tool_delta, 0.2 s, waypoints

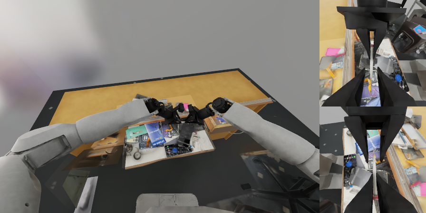R 165 589 363, -70 71 0, 0 1 100, 8. L 117 579 363, 75 66 0, 0 0 -100, 29. Base. Camera 727, 0 77 63, 100 0 0

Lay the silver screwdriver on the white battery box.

R500500500500500500493 L498499506500500500501 B500500500
